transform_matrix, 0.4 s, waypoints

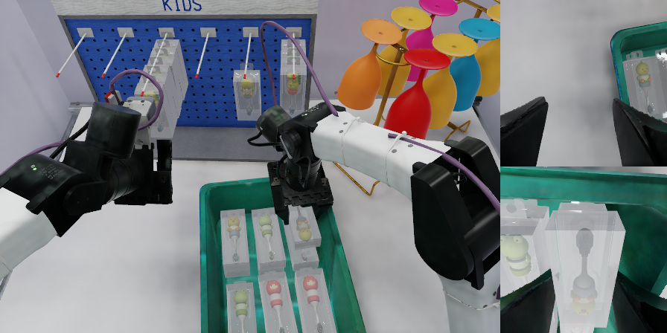R 322 -64 82, 20 2 -98, 16 -99 1, 48. L 291 200 219, 74 -7 -67, -7 -100 3, 66. Camera -122 -4 751, 65 5 -76, 2 -100 -4
right matrix: 0.966 0.162 0.199 0.322 0.162 -0.987 0.018 -0.064 0.200 0.015 -0.980 0.082; gripper: 0.048
left matrix: 0.672 -0.066 0.738 0.291 -0.024 -0.997 -0.068 0.200 0.740 0.028 -0.672 0.219; gripper: 0.066

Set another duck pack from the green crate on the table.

right matrix: 0.946 0.238 0.220 0.320 0.238 -0.971 0.030 -0.085 0.221 0.024 -0.975 0.136; gripper: 0.035
left matrix: 0.834 0.037 0.550 0.291 0.040 -0.999 0.007 0.156 0.550 0.016 -0.835 0.186
